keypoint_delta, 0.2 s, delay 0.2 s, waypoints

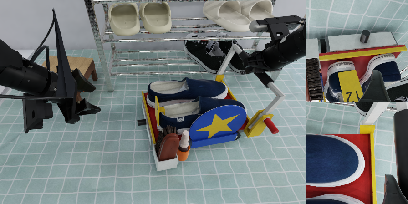R 282 333 448, -11 82 56, 98 -1 20, 25. L -152 336 331, 47 78 41, -33 -28 90, 55. Camera 538, -1 72 69, 100 1 0

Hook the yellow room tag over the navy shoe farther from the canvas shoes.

R502501500496500500504500502 L455501481465477533471509539
